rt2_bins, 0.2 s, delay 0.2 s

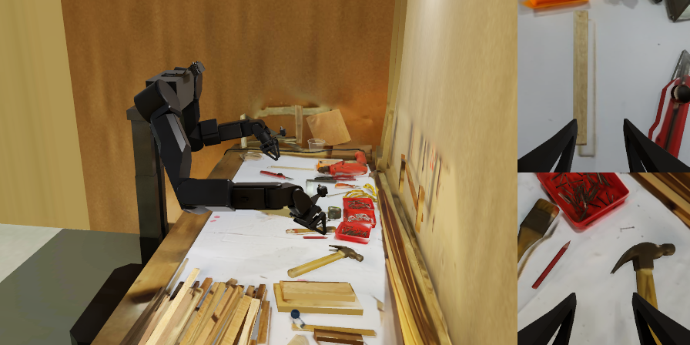R 562 -352 78, 52 24 -82, 60 -78 15, 57. L 365 424 64, 54 -7 -84, -11 -99 1, 45. Camera 539 -1823 807, -11 93 -34, 99 12 0

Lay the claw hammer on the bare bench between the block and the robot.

0 134 121 126 126 130 131 108 128 128 128 128 128 128 140
